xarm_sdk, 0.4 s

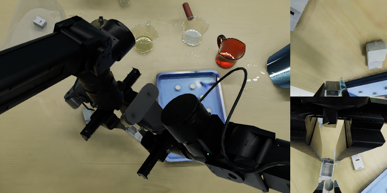R 206 -12 73, 39 56 -73, 82 -57 0, 10. L 227 23 43, -27 -34 -90, 82 -58 -3, 18. Camera 2 12 711, 40 -4 -92, 0 -100 4
right.set_servo_cartesian([206.2, -11.7, 73.1, -179.9, -42.7, 55.1])
right.set_gripper_position(92)
left.set_servo_cartesian([226.6, 23.4, 43.5, -178.2, 25.8, 55.6])
left.set_gripper_position(172)

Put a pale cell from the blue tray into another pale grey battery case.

right.set_servo_cartesian([206.2, -11.8, 73.0, -179.9, -42.7, 55.1])
right.set_gripper_position(38)
left.set_servo_cartesian([228.6, 22.5, 48.7, -179.4, 25.8, 55.3])
left.set_gripper_position(71)
